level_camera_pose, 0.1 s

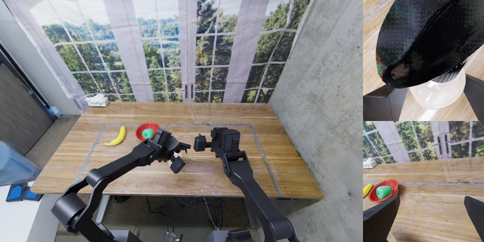R 124 553 457, -30 35 89, 95 21 23, 78. L -30 669 427, 45 77 45, 64 8 -77, 57. Camera 797, 0 71 71, 100 0 0
R531638364470535589595521523078 L492667357545577545564508423057

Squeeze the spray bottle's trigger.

R525644367461525589591526532078 L483663369542584536556508417016
